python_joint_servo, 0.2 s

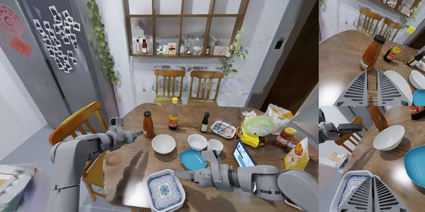R joints -75 -38 5 -130 64 -59 10, 382 -55 80, 39 72 -58, 46 -70 -55, 2. L joints 54 1 -10 -127 -19 74 -13, 592 142 133, 74 -39 -55, -19 -91 38, 26. Base. Camera 51 27 671, 84 0 -55, 0 -100 0
right.servo_j([-1.300, -0.670, 0.082, -2.265, 1.112, -1.030, 0.176])
right.gripper.move(0.002)
left.servo_j([0.936, 0.021, -0.169, -2.220, -0.334, 1.298, -0.228])
left.gripper.move(0.026)
base.move(0.000, 0.000, 0.000)

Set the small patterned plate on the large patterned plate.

right.servo_j([-1.233, -0.755, -0.004, -2.245, 1.183, -1.019, 0.095])
right.gripper.move(0.000)
